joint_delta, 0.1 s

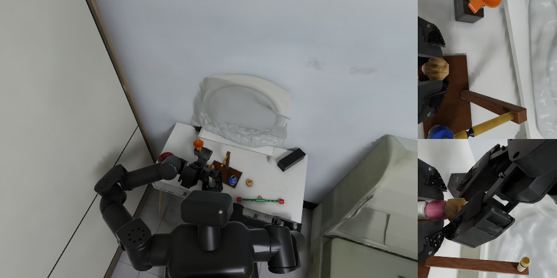R joints 162 -149 -111 -125 -26 10 -74, 428 -17 41, 100 2 -5, 2 -100 1, 27. L joints -73 41 -71 -125 124 41 67, 424 -16 76, 54 -37 -75, -57 -82 0, 31. Camera -157 -5 1175, 57 0 -82, -3 -100 -2

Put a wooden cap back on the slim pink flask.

R499499500499501499500473 L477518510526458593368469
